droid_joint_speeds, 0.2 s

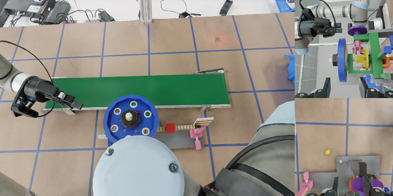R joints 135 -105 106 -93 -91 222, 185 -4 327, 1 1 -100, -4 100 0, 40. L joints -65 -115 -98 -154 49 -82, 403 216 289, -40 -91 10, 1 -11 -99, 48. Camera 179 -22 807, 41 3 -91, -2 -100 -5

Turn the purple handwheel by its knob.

[0.03, 0.15, -0.10, -0.06, 0.00, 0.02, 0.54, 0.00, 0.00, 0.00, 0.00, 0.00, 0.00, 0.45]
